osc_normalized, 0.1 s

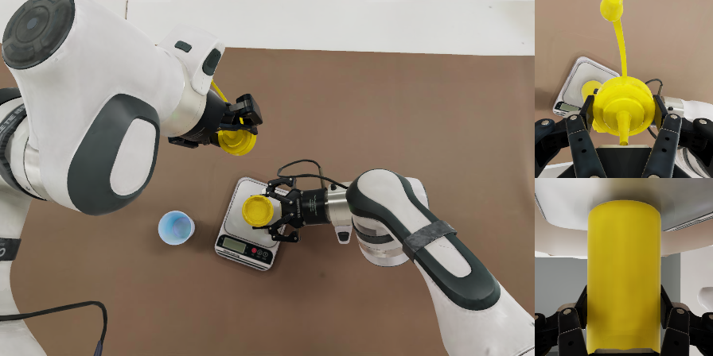R 491 14 111, -7 92 -37, -100 -8 0, 64. L 611 45 318, 2 -37 -93, 24 -90 36, 63. Camera 458 2 872, 14 -2 -99, 1 -100 2

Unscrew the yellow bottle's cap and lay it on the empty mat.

[-0.001, -0.005, 0.006, 0.005, 0.004, 0.004, 0.44, 0.000, 0.000, 0.000, 0.000, 0.000, 0.000, 0.49]
